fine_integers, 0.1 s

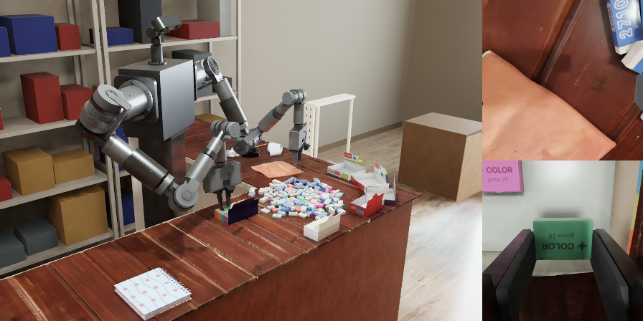R 291 -68 42, 11 -7 -99, -51 -86 0, 27. L 454 411 79, 0 -2 -100, -1 -100 2, 80. Camera 934 -1681 858, -32 88 -34, 94 34 0
29139,-6848,4217,29857,-8249,1934,2733,45410,41115,7913,31263,-170,7,7995

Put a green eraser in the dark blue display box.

29141,-7241,3185,29892,-8232,2046,2369,45484,40950,8084,31262,-178,3,7995
